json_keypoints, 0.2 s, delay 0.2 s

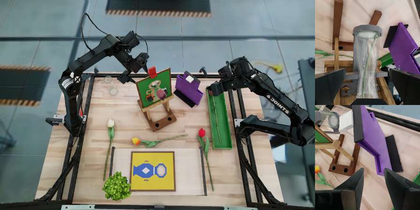R 175 -251 209, 24 67 -70, 58 -68 -45, 27. L 219 93 219, -31 -58 -75, 74 -64 19, 73. Camera -311 7 1040, 42 1 -91, 1 -100 0
{"right": {"points": [146.3, -331.6, 292.9, 161.8, -234.8, 219.8, 189.1, -266.6, 198.6]}, "left": {"points": [256.0, 162.8, 309.3, 253.5, 63.3, 227.8, 184.6, 122.8, 210.1]}}

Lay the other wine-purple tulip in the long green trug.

{"right": {"points": [116.2, -289.4, 297.9, 120.9, -172.9, 260.6, 165.9, -187.0, 252.9]}, "left": {"points": [256.3, 162.9, 309.3, 253.4, 63.7, 227.6, 185.2, 122.6, 210.1]}}
